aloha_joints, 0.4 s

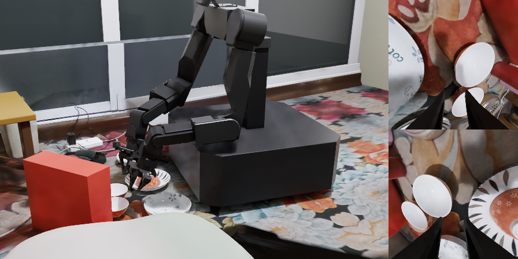R joints -25 0 43 -60 -108 -55 0, 543 9 102, 32 25 -91, -73 -54 -41, 33. L joints 13 -4 -10 72 107 60 11, 542 174 103, 41 -2 -91, 91 -5 41, 29. Torso joints 328. Base. Camera 779 1689 895, -28 -90 -34, -95 30 0
[0.231, -0.078, -0.179, 1.259, 1.859, 1.046, 0.185, 0.29, -0.437, 0.005, 0.754, -1.050, -1.883, -0.964, -0.005, 0.33, 0.328, 0.000, 0.000, 0.000]

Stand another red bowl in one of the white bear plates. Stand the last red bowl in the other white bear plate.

[0.309, -0.077, -0.196, 0.995, 1.837, 0.830, 0.130, 0.30, -0.512, -0.082, 0.783, -0.711, -1.865, -0.720, 0.040, 0.34, 0.328, 0.000, 0.000, 0.000]
